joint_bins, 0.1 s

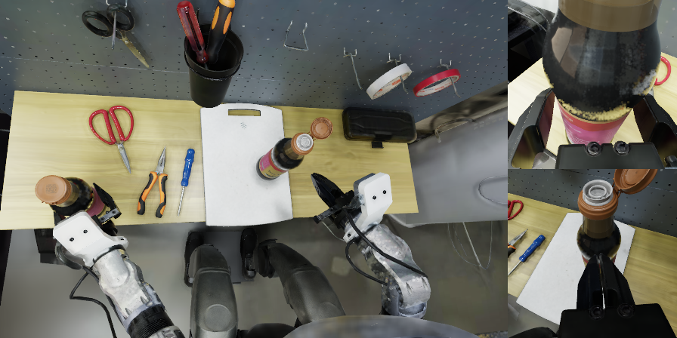R joints -1 -5 17 -50 -9 60 15, 242 -49 216, 78 39 -48, 44 -90 -1, 0. L joints -6 11 29 33 -18 -19 -3, 223 370 104, 79 52 -34, 55 -83 1, 68. Camera 152 201 716, 21 -25 -95, -3 -97 25

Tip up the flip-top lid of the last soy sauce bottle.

128 128 128 128 128 128 128 0 128 128 128 128 128 128 128 82
